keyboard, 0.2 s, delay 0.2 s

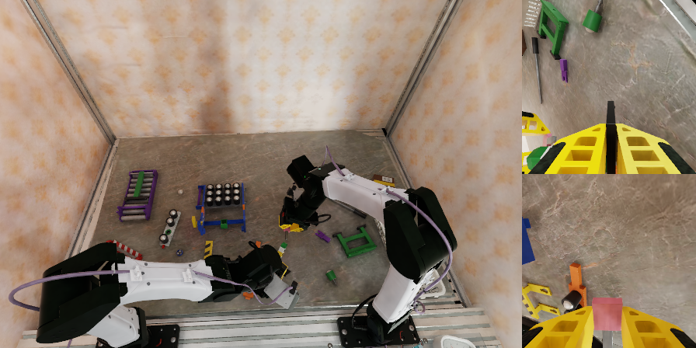R 94 745 397, -36 93 -8, 93 35 -9, 19. L 67 750 262, 60 72 35, -42 65 -63, 6. Camera 833, 1 78 62, 100 -2 0

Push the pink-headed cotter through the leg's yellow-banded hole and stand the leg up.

R> a1 r3 s3 q5 j2 x19 L> d10 f3 s2 i3 e3 x6
